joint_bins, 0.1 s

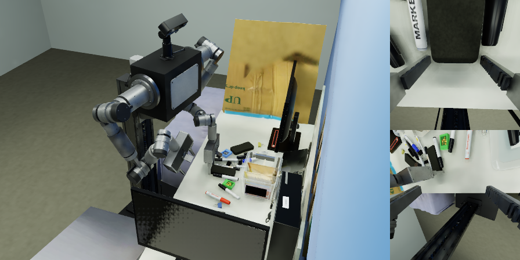R joints 110 -103 -80 -127 30 145 19, 278 -142 228, 0 53 -84, 0 -84 -53, 91. L joints -66 -115 149 -104 36 108 -59, 264 103 20, 1 0 -100, 26 -96 0, 72. Torso joints 666. Base. Camera 981 -1209 1285, -44 70 -56, 85 53 0

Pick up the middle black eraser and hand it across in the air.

128 128 128 128 128 128 128 255 128 128 127 129 128 127 128 196 128 128 128 128
